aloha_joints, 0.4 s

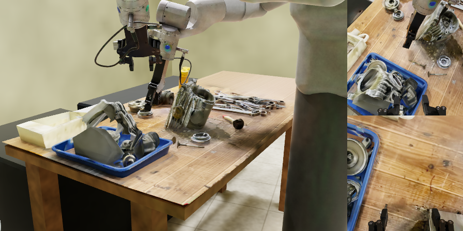R joints 66 3 -83 -71 135 36 -72, 457 73 93, 23 10 -97, 25 -97 -4, 69. L joints 33 77 -33 -115 -40 36 -59, 360 272 242, 31 -59 -74, -88 -47 1, 36. Camera -85 950 373, 45 -84 -30, -88 -47 0
[0.568, 1.341, -0.579, -2.003, -0.705, 0.633, -1.038, 0.51, 1.156, 0.047, -1.442, -1.232, 2.354, 0.624, -1.258, 0.99]

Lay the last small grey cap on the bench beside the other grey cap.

[0.568, 1.341, -0.579, -2.003, -0.705, 0.633, -1.038, 0.51, 1.110, 0.217, -1.444, -1.303, 2.199, 0.344, -1.266, 0.99]
